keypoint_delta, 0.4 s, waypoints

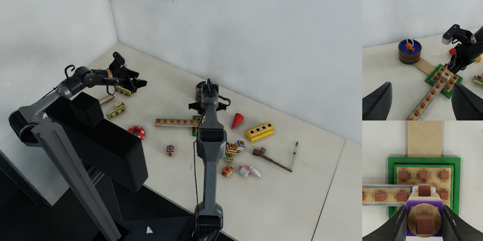R 109 1065 860, 1 97 26, 100 1 -5, 31. L -169 829 844, 73 50 45, 56 -8 -82, 57. Camera 1176, -1 79 61, 100 1 0

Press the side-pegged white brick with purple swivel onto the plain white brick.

R500505500531499499469499502 L500499500503501497497501505
